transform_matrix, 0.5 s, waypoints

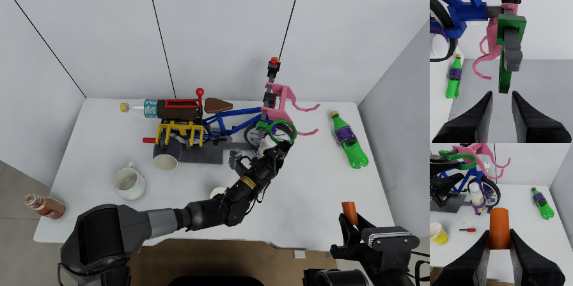R 125 -294 293, 88 9 -47, 10 -99 0, 24. L 300 -167 292, 74 -67 -2, 2 -1 100, 25. Camera 1 -6 850, 49 2 -87, 3 -100 -1
right matrix: 0.464 0.103 0.880 0.125 0.044 -0.995 0.093 -0.294 0.885 -0.005 -0.466 0.293; gripper: 0.024
left matrix: 0.673 0.017 0.739 0.300 0.740 -0.013 -0.673 -0.167 -0.002 1.000 -0.021 0.292; gripper: 0.025

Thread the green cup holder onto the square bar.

right matrix: 0.463 0.104 0.880 0.125 0.044 -0.995 0.094 -0.294 0.885 -0.005 -0.465 0.293; gripper: 0.009
left matrix: 0.678 0.003 0.735 0.286 0.735 0.006 -0.678 -0.157 -0.006 1.000 0.002 0.298; gripper: 0.026
